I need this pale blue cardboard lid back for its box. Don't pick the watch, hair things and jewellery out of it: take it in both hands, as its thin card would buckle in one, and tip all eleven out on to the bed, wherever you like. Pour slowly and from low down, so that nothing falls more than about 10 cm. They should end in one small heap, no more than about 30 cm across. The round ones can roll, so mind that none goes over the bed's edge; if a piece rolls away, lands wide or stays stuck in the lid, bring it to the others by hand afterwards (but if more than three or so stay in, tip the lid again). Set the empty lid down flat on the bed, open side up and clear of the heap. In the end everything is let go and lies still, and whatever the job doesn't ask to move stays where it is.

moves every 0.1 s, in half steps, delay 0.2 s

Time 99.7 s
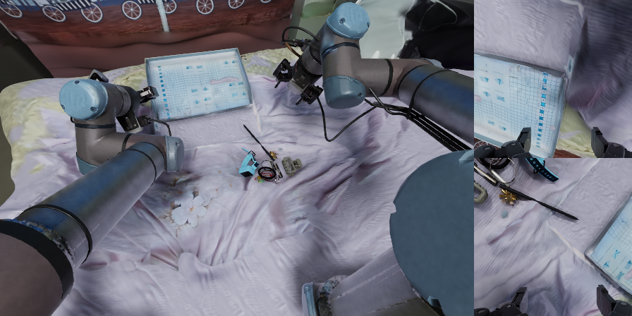C566 R538658377479595522419470550080 L425656367497579561407521469070

R392564670555410499500
R397564649551418499500
R407562626547426498500
R419556604541438497500
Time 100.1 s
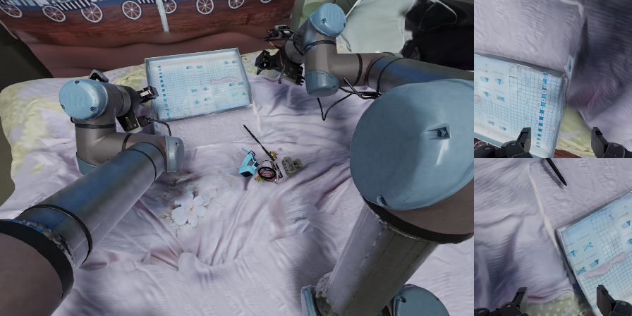C566 R525664401467589532408463507080 L425656367497579561407521469070

R434548580535450498500
R452536555527464498500
R468526533516476499500
R481516519510486500500
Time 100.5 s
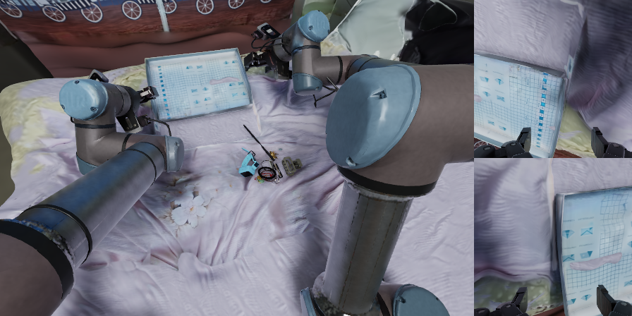C566 R515671414458583537410465475080 L425656367497579561407521469070

R488510508504492499500
R493506503
R496504501
R498504500
